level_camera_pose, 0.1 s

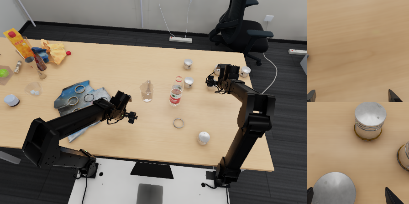R 379 794 655, 7 69 72, 100 0 -10, 72. L -147 812 436, 12 90 41, 96 0 -28, 72. Camera 867, 1 84 54, 100 -1 0
R595699414507569572600500490072 L463703359512590541596500472072

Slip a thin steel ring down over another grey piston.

R590698407501567574600500498073 L457703359509591541598500479073
